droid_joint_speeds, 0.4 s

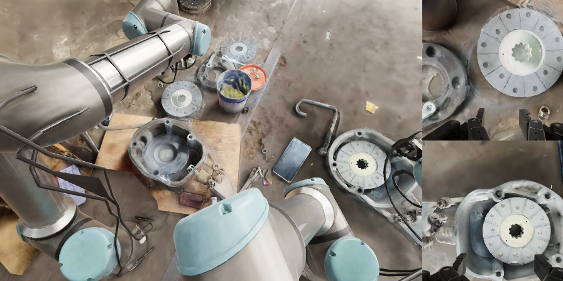R joints 20 -127 136 -110 -86 -18, 237 -511 178, 13 -15 -98, 78 63 0, 87. L joints 67 -62 87 -115 -90 -50, 655 170 93, -1 1 -100, -45 89 1, 50. Camera 78 5 744, 37 4 -93, 3 -100 -3

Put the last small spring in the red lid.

[0.00, 0.00, 0.00, 0.00, 0.00, 0.00, 0.00, 0.15, -0.06, 0.09, -0.04, -0.01, 0.11, 0.43]
